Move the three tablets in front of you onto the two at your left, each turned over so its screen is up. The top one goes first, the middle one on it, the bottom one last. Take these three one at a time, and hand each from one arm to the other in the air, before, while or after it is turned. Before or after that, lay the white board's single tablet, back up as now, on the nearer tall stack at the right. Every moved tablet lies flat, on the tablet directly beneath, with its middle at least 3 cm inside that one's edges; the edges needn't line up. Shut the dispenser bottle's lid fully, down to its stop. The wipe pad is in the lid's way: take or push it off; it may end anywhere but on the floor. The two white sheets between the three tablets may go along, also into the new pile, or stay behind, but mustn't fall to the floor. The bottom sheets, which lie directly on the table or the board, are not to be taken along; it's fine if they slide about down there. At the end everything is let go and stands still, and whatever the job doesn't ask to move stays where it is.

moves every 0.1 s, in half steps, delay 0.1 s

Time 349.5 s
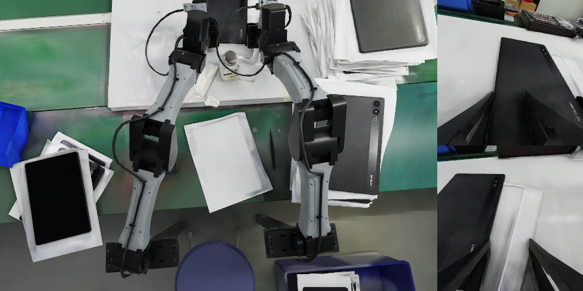C579 R531681385490562577600505508059 L489679387514552584598480496048

R494500469491494500500 L578524431466514488500
R493500471491494500500 L575524437470514489500
R494500473491494500500 L576524441472516490500
R493500475491494500500 L576524446476518490500
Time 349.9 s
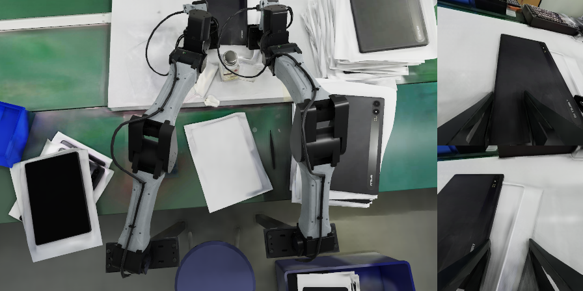C579 R532681384489562577599505509059 L489679384513555582598479499048

R493500475489496500500 L575522447476518490500
R493500475491496500500 L575524447476518490500
R491500474491496500500 L575524447478518490500
R491500474491496500500 L575522447478518490500
R493500475489496500500 L575524447478518490500
R492500477489496500500 L574522449478518490500
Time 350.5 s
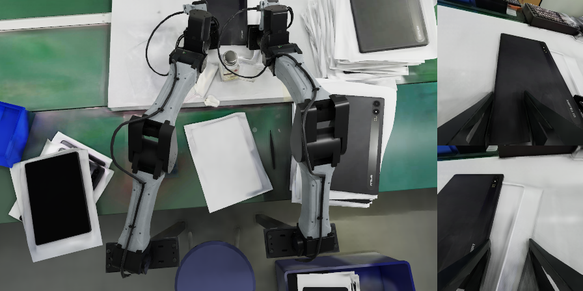C579 R532681384489562577599505510059 L489679384513556582598478499048

R491500476489496500500 L574524449478518490500
R492500479489496500500 L576524455476516481500
R490500483489496500500 L577524459473516471500
R488502486491496500500 L577524464472514464500
R487502490491496500500 L580524471474516458500
